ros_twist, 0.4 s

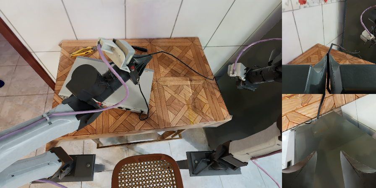R 337 -474 119, 36 19 -91, 92 -21 32, 41. L 288 7 339, 60 -75 28, -78 -63 -1, 3. Camera -16 70 681, 45 -9 -89, -3 -100 9

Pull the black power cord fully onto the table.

right_twist: {linear: {x: 0.001, y: 0.007, z: -0.016}, angular: {x: -0.01, y: 0.01, z: 0.07}}
right_gripper: {position: 0.040}
left_twist: {linear: {x: 0.001, y: 0.029, z: -0.004}, angular: {x: -0.02, y: -0.02, z: 0.02}}
left_gripper: {position: 0.000}
